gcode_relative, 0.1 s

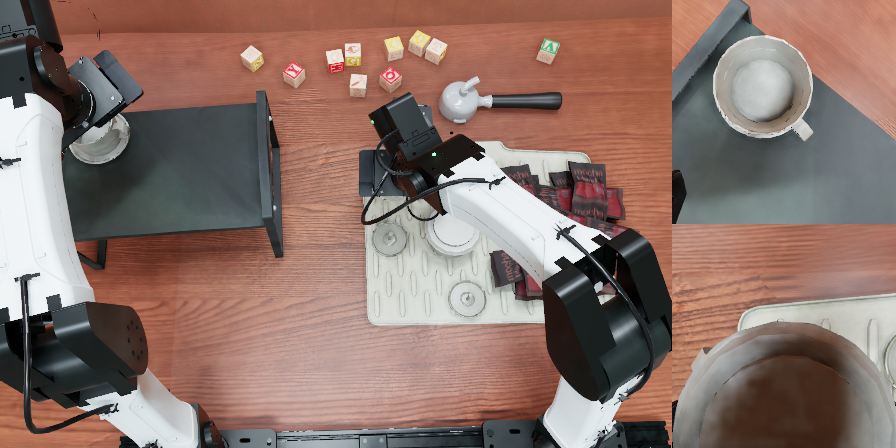R 407 -49 99, 43 9 -90, 1 -100 -10, 93. L 420 362 277, 39 17 -90, 62 -77 13, 100. Camera 25 36 895, 35 2 -94, -3 -100 -3

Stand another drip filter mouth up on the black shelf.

T1 G91 G1 X-6.8 Y0.4 Z7.8 A3.5 B-0.9 C0.0 S51.6
T2 G91 G1 X-6.9 Y-11.1 Z5.9 A-3.2 B0.1 C-0.5 S100.0
